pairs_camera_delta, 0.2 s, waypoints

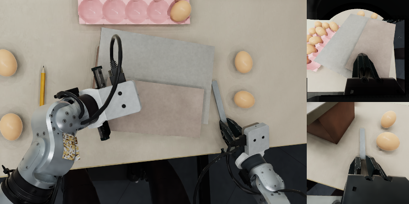R 166 49 773, -39 -73 56, 92 -27 29, 14. L -48 -14 622, 54 -24 80, 28 96 10, 0. Camera 699, 30 0 -95

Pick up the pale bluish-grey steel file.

R: position x=+8 y=+1 z=-26 rotation rx=-0.4 ry=-0.2 rz=-0.1 grip=-14 | L: position x=-5 y=+3 z=+9 rotation rx=-1.8 ry=-0.6 rz=-1.1
